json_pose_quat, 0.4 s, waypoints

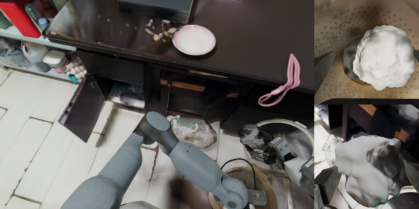R 439 -168 565, 58 57 -58, 80 -53 28, 80. L 265 -302 288, 14 -51 -85, -95 -30 2, 101. Camera 111 81 1195, 44 18 -88, 39 -92 0
{"right": {"position": [0.439, -0.168, 0.565], "rotation": [0.097, -0.749, -0.477, -0.450], "gripper": 0.080}, "left": {"position": [0.265, -0.302, 0.288], "rotation": [0.171, 0.776, -0.566, 0.217], "gripper": 0.101}}

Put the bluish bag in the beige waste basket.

{"right": {"rotation": [0.097, -0.749, -0.478, -0.450], "gripper": 0.040}, "left": {"position": [0.265, -0.278, 0.337], "rotation": [0.168, 0.779, -0.563, 0.221]}}
